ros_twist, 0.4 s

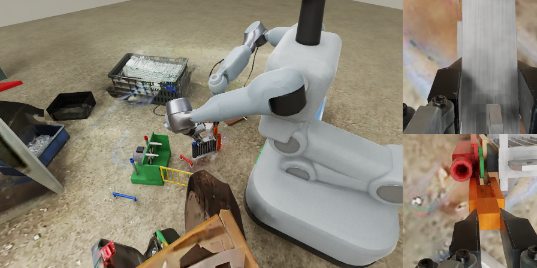R 345 -100 200, 0 0 -100, 62 78 0, 14. L 382 -21 107, -35 -44 -83, -78 63 0, 29. Camera -36 773 1090, 34 -62 -71, -88 -48 0

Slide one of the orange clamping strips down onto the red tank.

right_twist: {linear: {x: -0.001, y: 0.000, z: -0.001}, angular: {x: 0.00, y: 0.00, z: 0.00}}
right_gripper: {position: 0.000}
left_twist: {linear: {x: 0.000, y: 0.000, z: 0.000}, angular: {x: 0.00, y: 0.00, z: 0.00}}
left_gripper: {position: 0.000}
